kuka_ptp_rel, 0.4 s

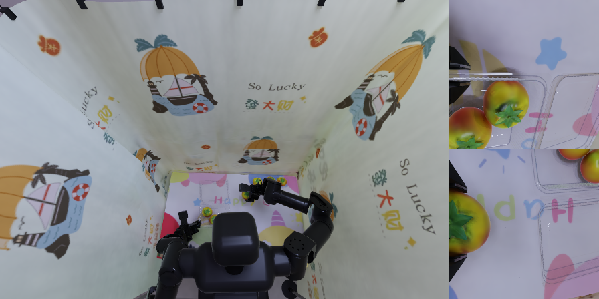R joints -47 -49 84 -109 -27 48 29, 365 -121 108, 4 37 -93, 99 -13 -1, 67. L joints 47 17 10 -124 42 53 -1, 200 218 51, 43 -36 -82, 2 -91 41, 12. Camera 55 16 1454, 44 1 -90, -3 -100 -2

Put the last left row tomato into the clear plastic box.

R: PTP_REL {A1 4.46, A2 9.46, A3 -2.73, A4 -5.87, A5 -5.18, A6 14.07, A7 -11.63}
R: GRIP(52.7)
L: GRIP(2.9)
